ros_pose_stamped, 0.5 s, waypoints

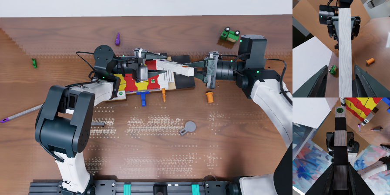R 364 -79 231, 19 96 -21, -77 1 -64, 22. L 387 -9 214, -1 -100 3, -76 -1 -65, 44. Camera 54 30 794, 35 2 -93, 0 -100 -2
right_pose: {position: {x: 0.3636, y: -0.0794, z: 0.2306}, orientation: {x: -0.672, y: 0.389, z: 0.205, w: 0.595}}
right_gripper: {position: 0.0217}
left_pose: {position: {x: 0.3870, y: -0.0093, z: 0.2143}, orientation: {x: 0.290, y: -0.634, z: 0.650, w: 0.302}}
left_gripper: {position: 0.0442}

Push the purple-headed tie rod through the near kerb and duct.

right_pose: {position: {x: 0.3574, y: -0.0685, z: 0.2128}, orientation: {x: -0.732, y: 0.289, z: 0.127, w: 0.603}}
right_gripper: {position: 0.0000}
left_pose: {position: {x: 0.3980, y: 0.0112, z: 0.2612}, orientation: {x: 0.386, y: -0.584, z: 0.631, w: 0.333}}
left_gripper: {position: 0.0510}
